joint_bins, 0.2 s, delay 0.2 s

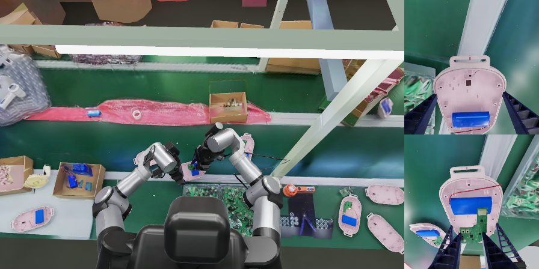R joints -64 -22 37 -64 -73 84 26, 415 21 113, -10 40 -91, -97 -23 1, 30. L joints -46 32 -35 -91 53 90 -65, 395 83 65, 5 -16 -99, 96 29 0, 93. Camera 9 -42 1337, 43 2 -90, 3 -100 -1

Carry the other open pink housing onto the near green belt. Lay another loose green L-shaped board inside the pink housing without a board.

128 129 128 129 128 128 128 46 128 128 128 128 128 128 128 203
